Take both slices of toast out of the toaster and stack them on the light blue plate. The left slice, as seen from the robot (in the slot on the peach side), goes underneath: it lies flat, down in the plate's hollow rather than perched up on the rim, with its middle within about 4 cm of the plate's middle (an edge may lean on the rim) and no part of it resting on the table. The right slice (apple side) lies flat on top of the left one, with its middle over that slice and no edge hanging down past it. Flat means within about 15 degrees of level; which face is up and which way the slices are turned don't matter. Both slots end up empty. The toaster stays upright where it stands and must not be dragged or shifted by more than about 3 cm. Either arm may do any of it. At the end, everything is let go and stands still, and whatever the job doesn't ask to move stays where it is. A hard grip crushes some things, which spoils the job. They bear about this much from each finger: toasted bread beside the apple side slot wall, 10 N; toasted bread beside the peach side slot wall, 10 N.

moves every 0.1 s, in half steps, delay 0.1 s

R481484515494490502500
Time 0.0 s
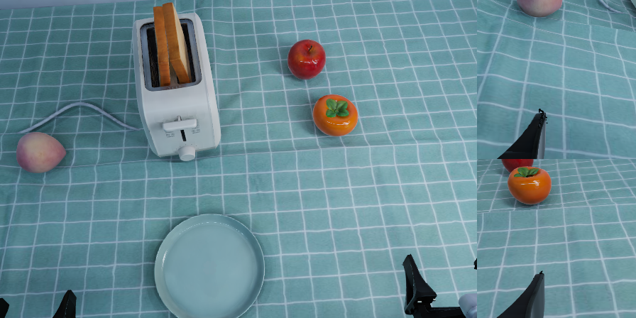C564 R577647279497537593600503502100 L432645264501543590597478510100

R462468531488482503500
R444452546488478505500
R438444553492476503500
R434446553492478501500
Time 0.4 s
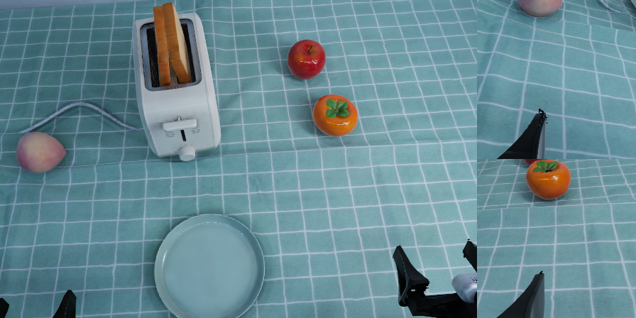C564 R571643283489545589599506510100 L432645264501543590597478510100

R453464537494486502500
R451468538494490502500
R447468542494490498500
R434462551494488498500
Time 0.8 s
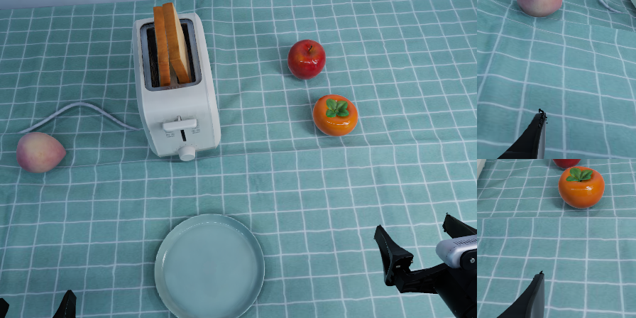C564 R563638289480550584598509519100 L432645264501543590597478510100

R451470538498494498500
R453476537498496496490
R451478540496498494490
R440472548496496494494
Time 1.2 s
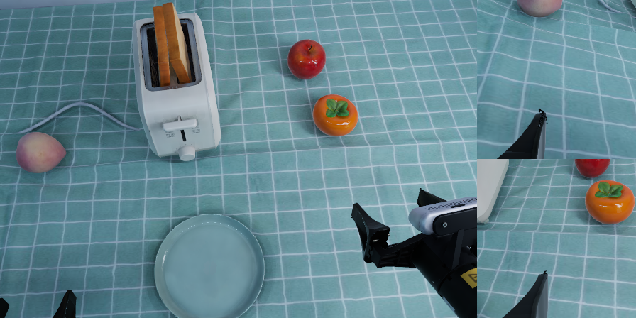C564 R554632295475552582597510523093 L432645264501543590597478510100

R457478535
R455482535500500496492
R449482538500500494492
R436476545
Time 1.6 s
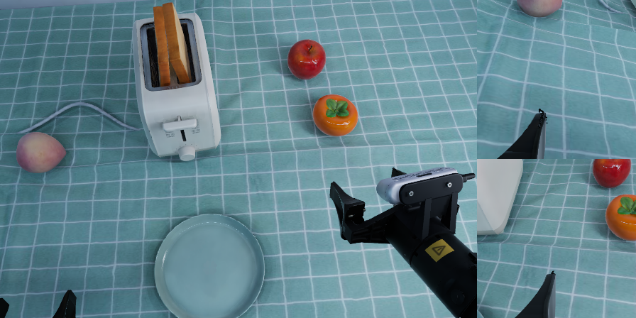C564 R545629301474553581596509525085 L432645264501543590597478510100

R457482533502500494500
R453484533502502494493
R447484536503502492493
R433478543505504492500
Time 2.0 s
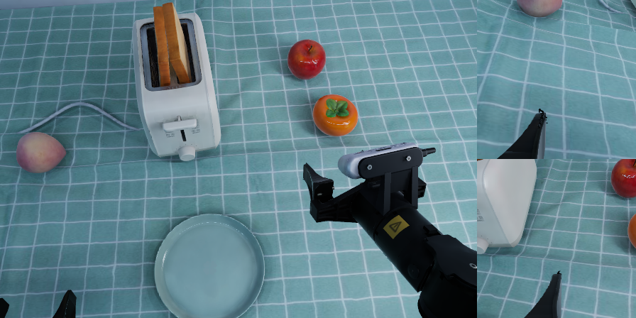C564 R535627307474554580596508526078 L432645264501543590597478510100

R456486531504502494500
R454488531504504494492
R445486534504504494492
R429482539505504492500
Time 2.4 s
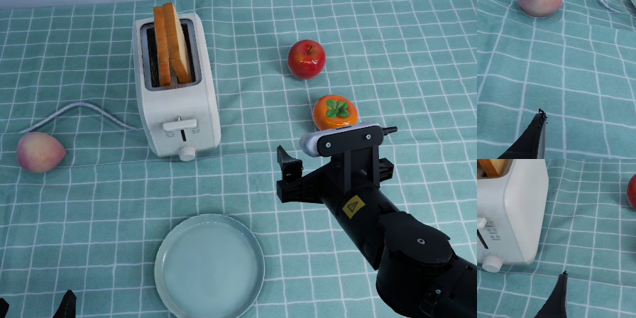C564 R525624312475554581596506526071 L432645264501543590597478510100

R452486528504504494500
R452488528507504492493
R445488532507506492493
R429486539509506493500
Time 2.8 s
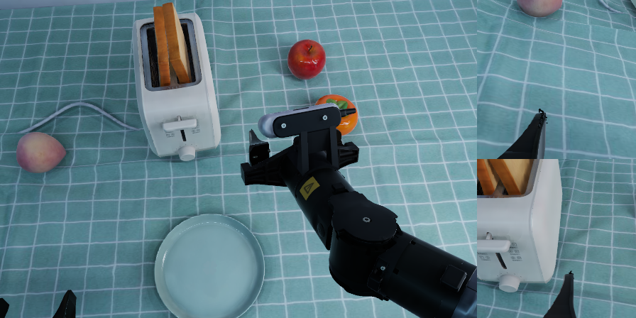C564 R515623317477553582597504525065 L432645264501543590597478510100

R452488528506504494500
R452490528506504494493
R445486532508506495493
R429484537509506493500
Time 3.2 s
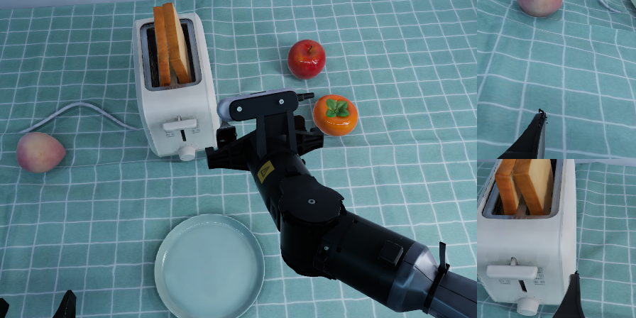C564 R505621322479551583597503523058 L432645264501543590597478510100

R450490526506506494500
R452490526507506492500
R448490528506506494500
R441490532508506495500
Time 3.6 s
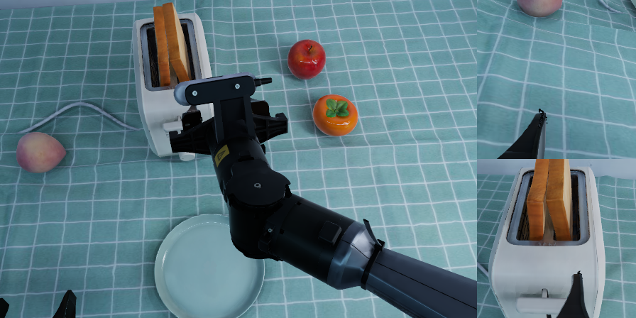C564 R496620327481549585598501521057 L432645264501543590597478510100

R452492524506504494500
R462494521506504494500
R469494518504502494500
R473494514504502496500
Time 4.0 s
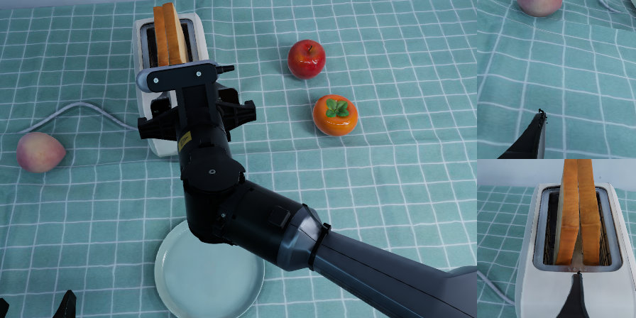C564 R486618331483546587598499520057 L432645264501543590597478510100

R477496510
R483496509
R485498507502502496500
R487498507504502496500
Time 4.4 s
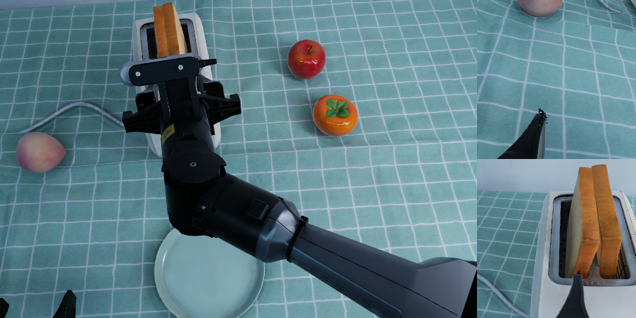C564 R482618334483545588598499520057 L432645264501543590597478510100

R487498507504504496500
R487496507504504496500
R494496506502502496500
R500496504
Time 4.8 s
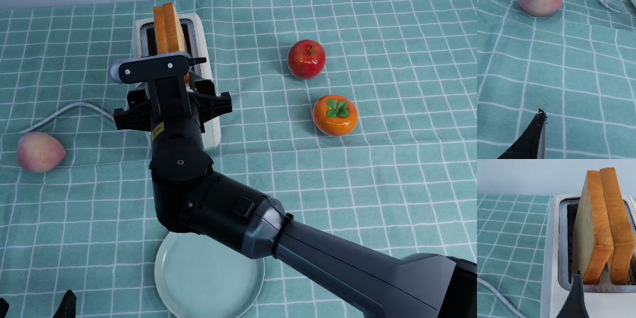C564 R479618335483544588598499519057 L432645264501543590597478510100

hold
hold
hold
hold
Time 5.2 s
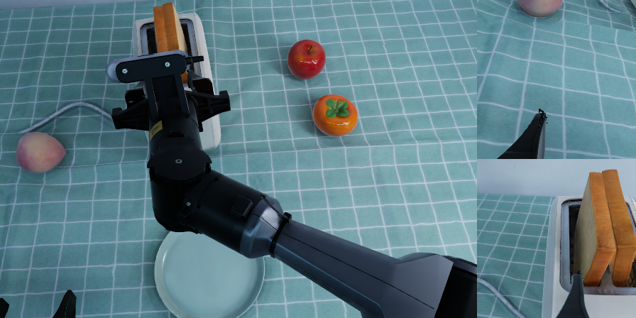C564 R478617335483544588598498520057 L432645264501543590597478510100

hold
hold
hold
hold
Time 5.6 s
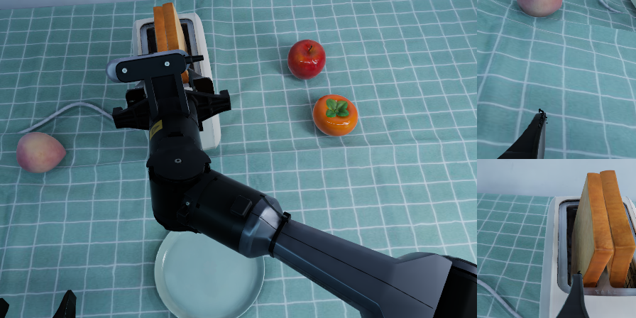C564 R479617335484544588598497519057 L432645264501543590597478510100

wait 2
R495510516502502498500
R489524533
R486534551502504498500
R487536563
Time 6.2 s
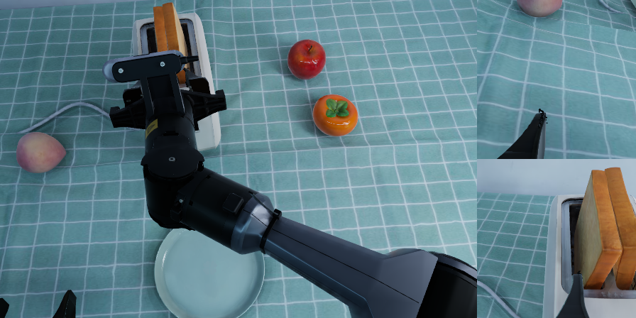C564 R477620337485544589598497518057 L432645264501543590597478510100

R489532571
R488530573
R488522559502498500495
R489518543500496500495
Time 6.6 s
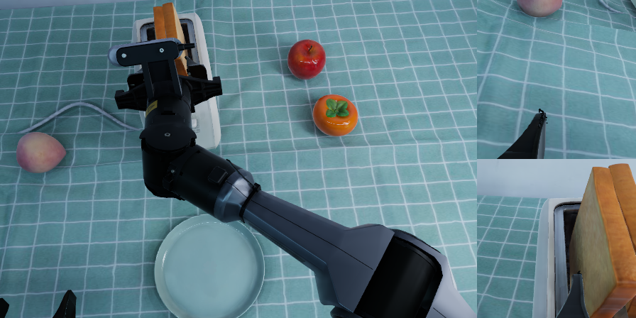C564 R476626349489543589599495515056 L432645264501543590597478510100

R490508523500496502495
R491500509500496502495
R494496504500496502495
R494496502500498502495
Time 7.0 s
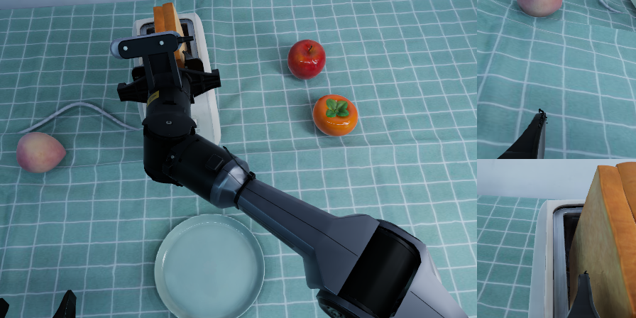C564 R476628353489544589599494515048 L432645264501543590597478510100

R494498502500498504495
R496498502500498504495
R496500502500498502495
R498500502500498502495
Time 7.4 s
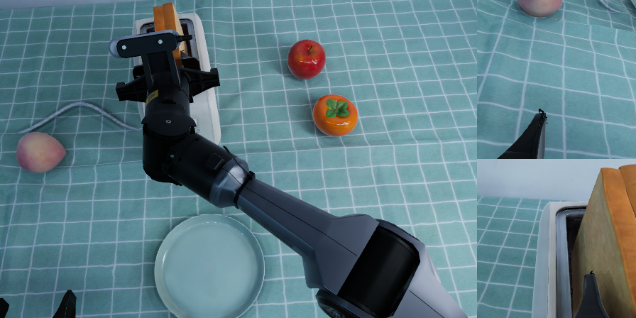C564 R475628353488544589599494516042 L432645264501543590597478510100

R500500500500500502495
R500500500500500502495
R500500500500500500495
R500500500500500500495
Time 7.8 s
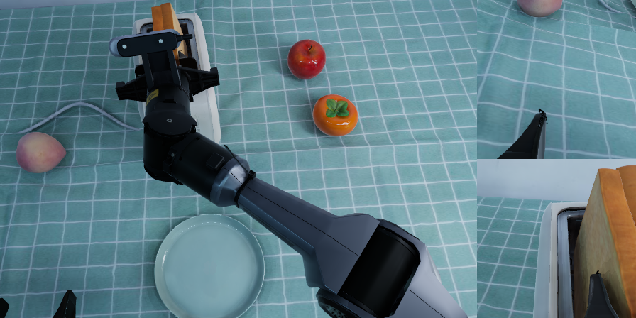C564 R475628353488544589599495516036 L432645264501543590597478510100

R500500500500500500495
R500500498500500500495
R500500500500500500495
R500500500500500500495
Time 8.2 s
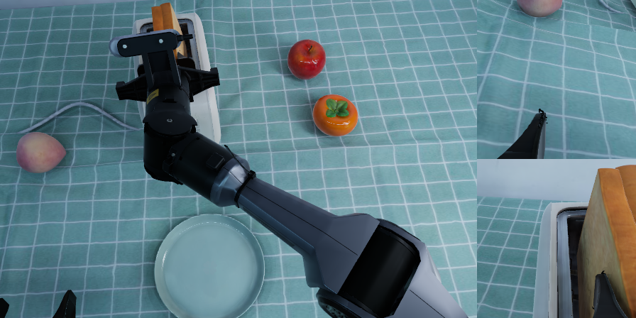C564 R475628353488544589599495516029 L432645264501543590597478510100

R500500498500500500495
hold
hold
hold
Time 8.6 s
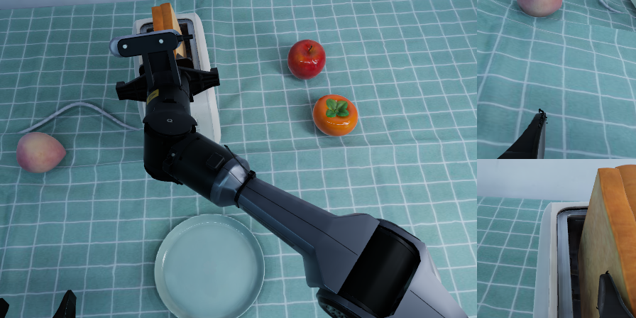C564 R475628353488544589599495516025 L432645264501543590597478510100

hold
R500482500
R500464500
R498426500
R498394500
R500368498
R500370496506498500500
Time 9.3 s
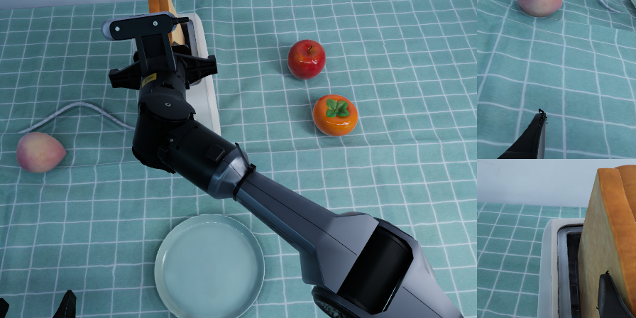C564 R475622353489545589599495515024 L432645264501543590597478510100

R502410494500498498500
R504462494
R502500496494500494500
R500512500494502494500
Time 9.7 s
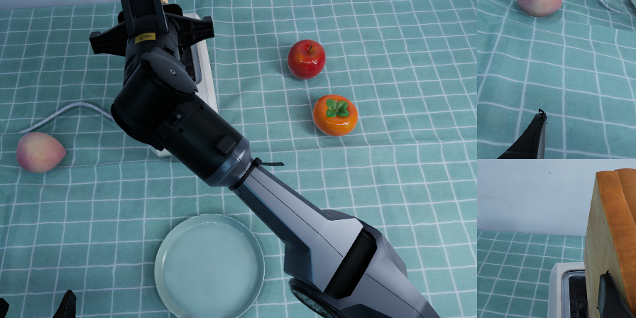C564 R474603353486541590598497517024 L432645264501543590597478510100

R502508502
hold
R502494502
R500494502
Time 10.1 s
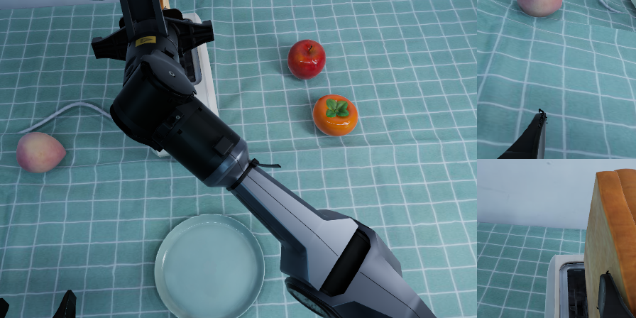C564 R474605353487543589598495517024 L432645264501543590597478510100

R500496502
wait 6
R493494489501492492500
R486490477501484484500
R479486462502474474500
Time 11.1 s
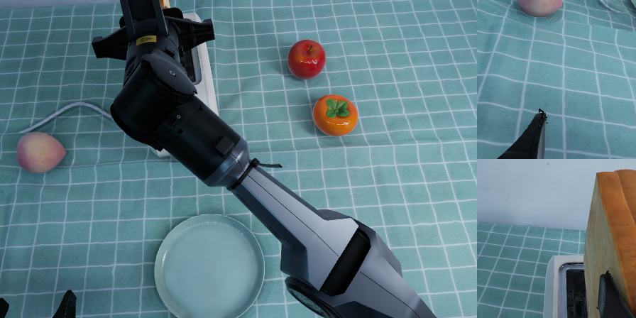C564 R474605353487543589598494517024 L432645264501543590597478510100

R474480452504466472500
R464474445508458475500
R460474443510454477500
R464478441512452479500
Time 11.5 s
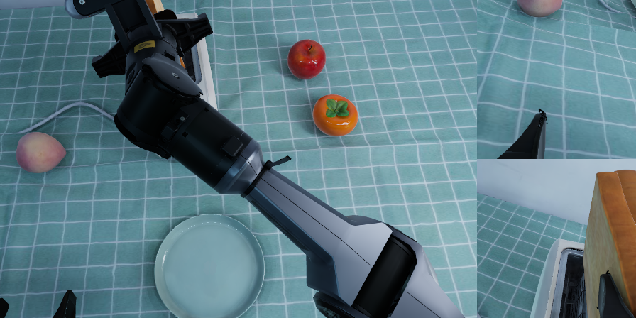C564 R473603347480546587591476533024 L432645264501543590597478510100

R466482441512452479500
R470484440511452481500
R473486436513452481500
R475490432515452483500
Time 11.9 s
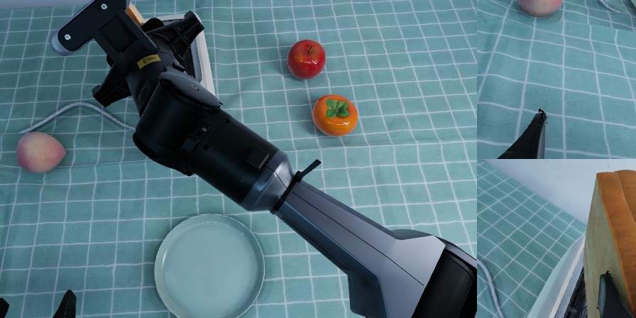C564 R471600340466545582576463553024 L432645264501543590597478510100

R477492430515452485500
R481494428517452485500
R483498427519452487500
R488502425521452488500
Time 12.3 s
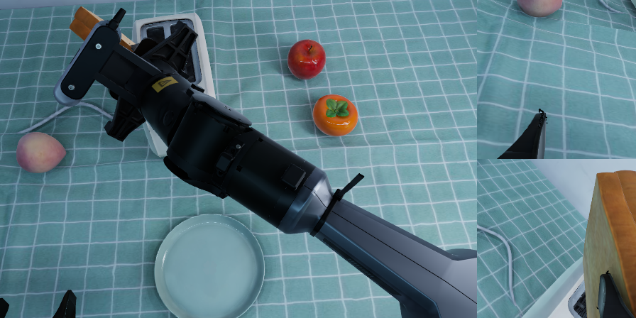C564 R469600331451544575557450566024 L432645264501543590597478510100

R492504423523454490500
R496510421525454490500
R498514422527456492500
R502522422529458492500
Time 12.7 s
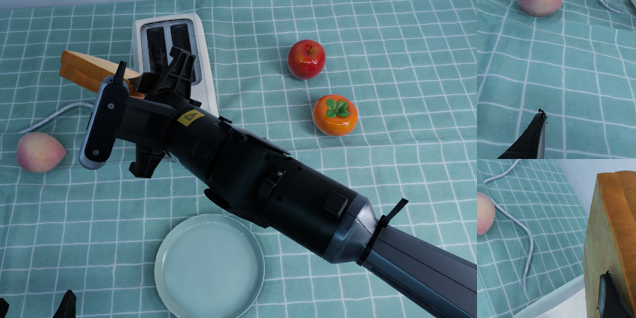C564 R470602321438541567534438570024 L432645264501543590597478510100

R506526422529458492500
R512534423531460492500
R516538425535462491500
R519544429535466493500
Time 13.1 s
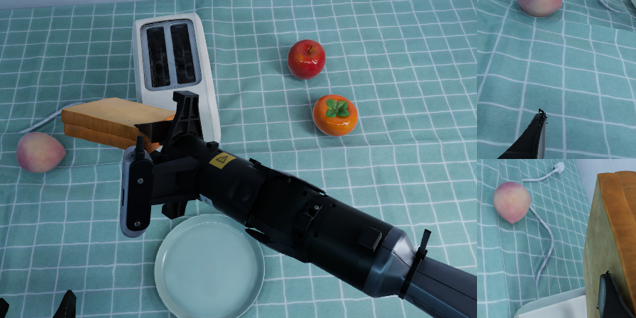C564 R472609310427537558513425565024 L432645264501543590597478510100

R519546431535468493500
R512530449526476496500
R514530451526480498500
R520536449526482498500
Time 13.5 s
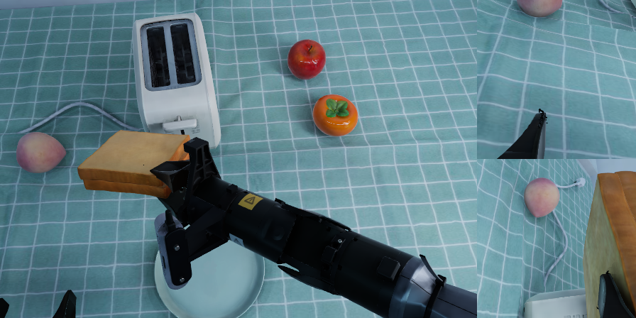C564 R475617301421534551496414552024 L432645264501543590597478510100

R518534453524484498500
R521540455525484494500
R526542454527482494500
R523538456524484496500
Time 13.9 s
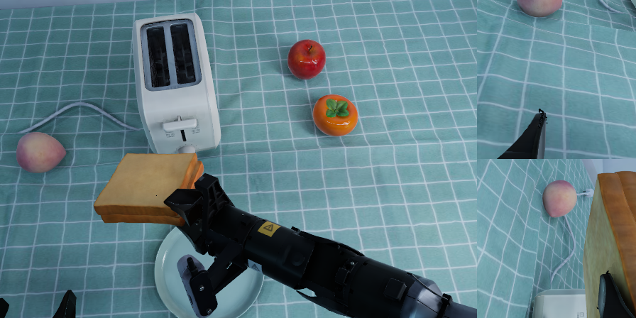C564 R479624295418532548486409538024 L432645264501543590597478510100

R526542454525484494500
R528544452527484492500
R525540456525486492500
R527540458523488490500
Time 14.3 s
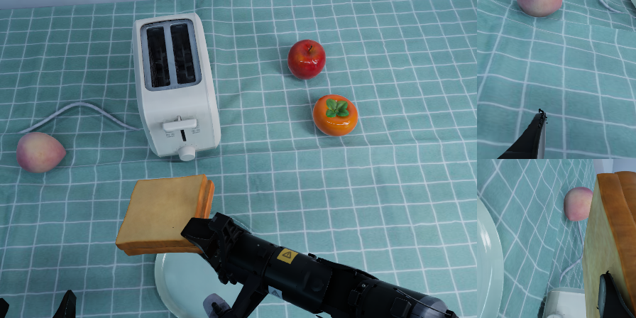C564 R483633287416532544476406523024 L432645264501543590597478510100

R525536462521490492500
R525534464519490491500
R520526471515492493500
R516522475510494495500
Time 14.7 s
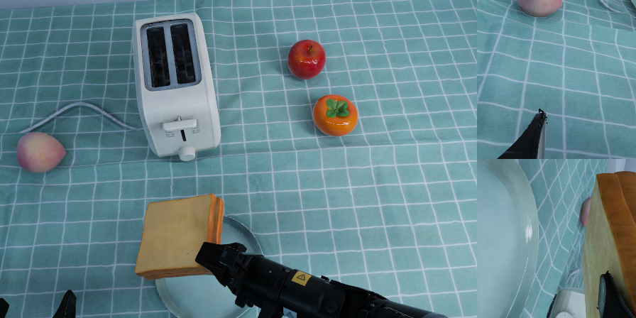C564 R487639281416534542467406510024 L432645264501543590597478510100

R514518479508494495500
R511516481506496496500
R511514485506498496500
R509512487504498498500
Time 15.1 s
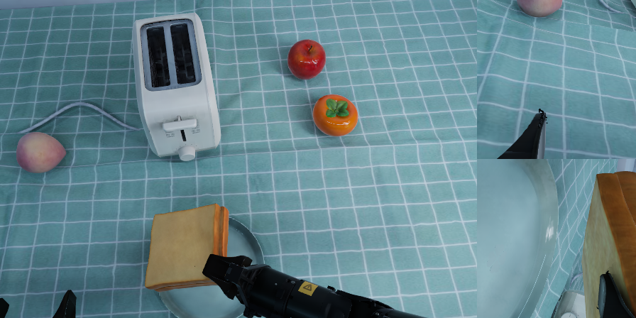C564 R489642278416536540462408504024 L432645264501543590597478510100

R509512487504498498500
R509512487504498498500
R509514487504498498500
R507510490
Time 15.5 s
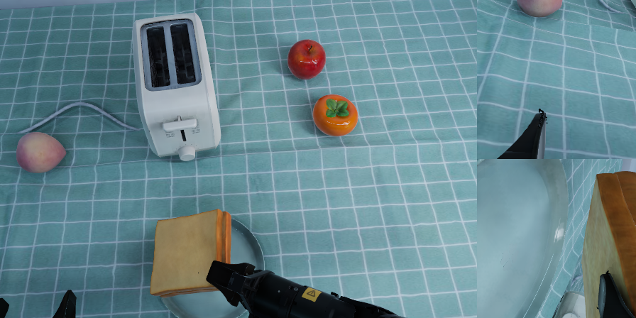C564 R491644277416537540460409500024 L432645264501543590597478510100

R504506494
R502504496
R502504496
R502504496
R502504496
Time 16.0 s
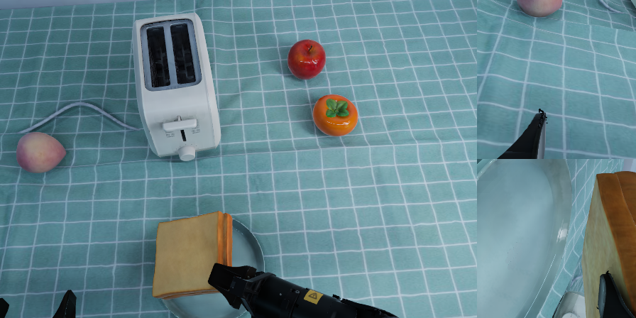C564 R491644276416537540459409498024 L432645264501543590597478510100

R500504496
hold
hold
hold
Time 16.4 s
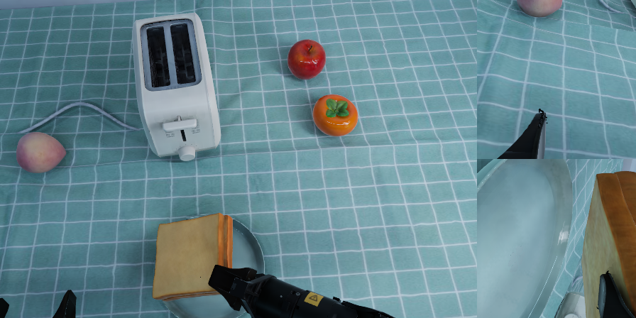C564 R491645276416536540460408499024 L432645264501543590597478510100

hold
R504516500
R506528498
R506532498
R506528500498500500500
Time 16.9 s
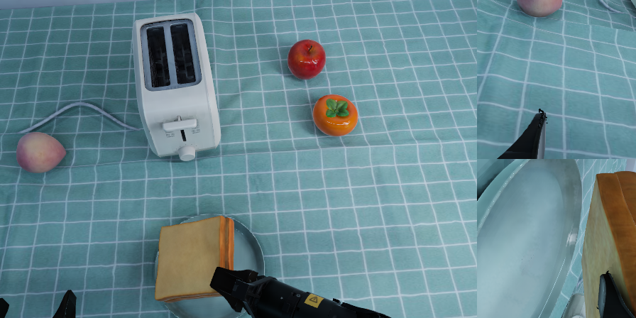C564 R492648275416537540459409499024 L432645264501543590597478510100

R504520500
R502514500
R502512500
R500514500
